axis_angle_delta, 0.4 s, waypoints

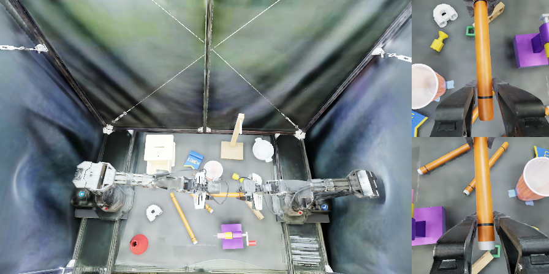R -2 -157 211, 0 71 -70, 100 0 1, 17. L -3 -42 213, 1 -63 -77, -100 0 -1, 19. Camera -228 11 1225, 45 -1 -89, 2 -100 3

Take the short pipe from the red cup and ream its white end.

right position: 0.0 0.1 0.2; gripper: 4.0
left position: -0.2 0.1 0.0; rotation: 0.81 0.17 -0.57 0.3; gripper: 0.0
